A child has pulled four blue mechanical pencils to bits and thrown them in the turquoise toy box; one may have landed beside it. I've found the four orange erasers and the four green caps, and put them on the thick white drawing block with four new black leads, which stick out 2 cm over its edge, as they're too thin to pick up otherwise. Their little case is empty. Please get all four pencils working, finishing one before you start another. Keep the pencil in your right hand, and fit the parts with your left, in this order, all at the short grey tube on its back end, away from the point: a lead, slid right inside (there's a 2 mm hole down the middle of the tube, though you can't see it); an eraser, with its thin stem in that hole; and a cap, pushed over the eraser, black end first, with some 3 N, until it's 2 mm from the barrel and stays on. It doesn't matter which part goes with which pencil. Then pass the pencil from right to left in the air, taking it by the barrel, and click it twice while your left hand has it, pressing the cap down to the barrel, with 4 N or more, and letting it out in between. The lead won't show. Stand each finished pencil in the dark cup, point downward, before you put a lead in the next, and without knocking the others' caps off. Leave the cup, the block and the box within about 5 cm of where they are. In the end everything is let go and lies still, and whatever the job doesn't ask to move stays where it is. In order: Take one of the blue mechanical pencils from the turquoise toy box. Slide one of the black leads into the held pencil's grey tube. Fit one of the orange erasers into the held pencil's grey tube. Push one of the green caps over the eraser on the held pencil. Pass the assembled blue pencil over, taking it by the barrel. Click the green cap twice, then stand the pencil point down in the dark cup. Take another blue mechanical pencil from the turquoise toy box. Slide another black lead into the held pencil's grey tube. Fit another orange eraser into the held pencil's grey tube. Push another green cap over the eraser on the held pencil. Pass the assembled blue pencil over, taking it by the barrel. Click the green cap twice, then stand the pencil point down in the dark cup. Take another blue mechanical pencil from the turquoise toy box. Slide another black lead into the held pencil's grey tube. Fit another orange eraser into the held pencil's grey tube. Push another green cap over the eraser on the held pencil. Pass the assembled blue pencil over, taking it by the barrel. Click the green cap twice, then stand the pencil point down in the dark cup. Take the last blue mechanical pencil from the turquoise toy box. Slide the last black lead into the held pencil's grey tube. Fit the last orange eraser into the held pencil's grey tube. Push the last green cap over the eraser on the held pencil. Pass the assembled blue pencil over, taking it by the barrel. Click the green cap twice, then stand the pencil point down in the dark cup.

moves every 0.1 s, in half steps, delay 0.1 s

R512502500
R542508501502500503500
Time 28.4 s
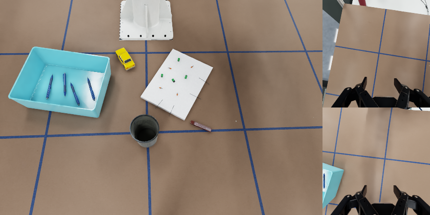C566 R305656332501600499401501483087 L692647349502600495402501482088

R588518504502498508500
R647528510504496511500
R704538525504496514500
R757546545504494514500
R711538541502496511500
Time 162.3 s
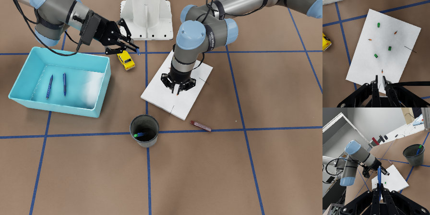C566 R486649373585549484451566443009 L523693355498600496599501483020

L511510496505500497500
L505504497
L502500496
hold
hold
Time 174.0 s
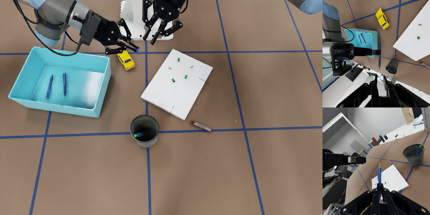C566 R486649373585550484451566443009 L495627363452566442586549484024

L505492501
L503496501
hold
hold
hold
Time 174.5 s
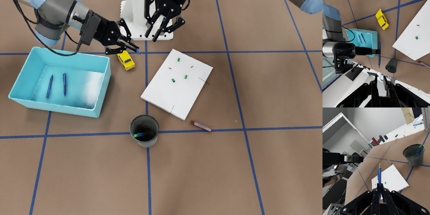C566 R486649373585550484451566443009 L496625364452566442586549484024

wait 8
L500502500
L500506500498504497500
L501512502498508492500
L501520502494512485500
L503528501492518479500
L504538500491522473500
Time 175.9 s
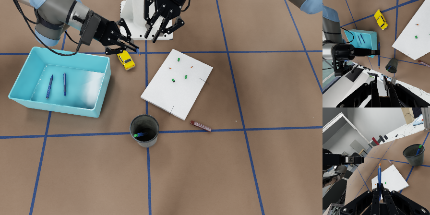C566 R486649373585550484451566443009 L496626364452566443586547481024

L503546501491528468500
L505552501488532463500
L505560501488538459500
L506566503486544455500
L508572502486548452500
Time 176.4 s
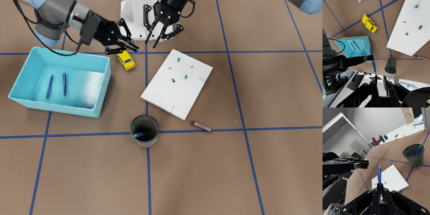C566 R486649373585550484451566443009 L496633364455571446589530466024

L511576503486554448500
L512580505485558446500
L515584505487562445500
L518588508487566443500
L521590509487570443500
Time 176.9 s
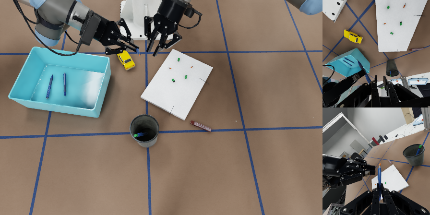C566 R486649373585550484451566443009 L498645365461578452580504440024

L524592509490572443500
L527592510490576443500
L528592512493578444500
L530592512494580446500
L531590514497582446500
